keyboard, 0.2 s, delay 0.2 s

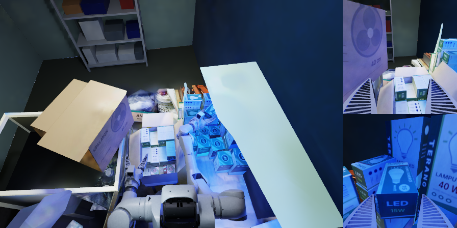R 259 1208 778, 63 40 66, 72 1 -69, 97. L -252 1152 433, -1 34 94, 100 2 1, 119. Camera 1524, -2 84 55, 100 3 0

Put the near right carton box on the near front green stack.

R> a12 r21 s13 q2 L> x1
